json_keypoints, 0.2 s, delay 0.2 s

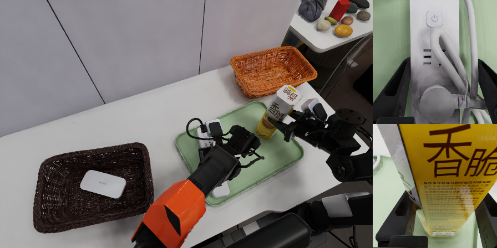R 305 -334 116, 92 27 -28, 28 -96 0, 53. L 312 -121 30, 60 -15 -78, -21 -98 3, 68. Camera 80 68 666, 47 -20 -86, -39 -92 0
{"right": {"points": [194.5, -366.7, 149.5, 294.6, -298.9, 115.7, 315.3, -369.2, 115.6]}, "left": {"points": [240.0, -103.2, 124.0, 303.0, -164.5, 31.2, 321.1, -78.5, 28.4]}}

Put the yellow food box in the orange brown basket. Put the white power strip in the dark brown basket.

{"right": {"points": [186.3, -366.4, 197.3, 289.1, -307.8, 163.4, 304.4, -360.2, 163.3]}, "left": {"points": [233.2, -93.0, 166.3, 299.6, -146.3, 75.4, 313.5, -80.8, 71.8]}}
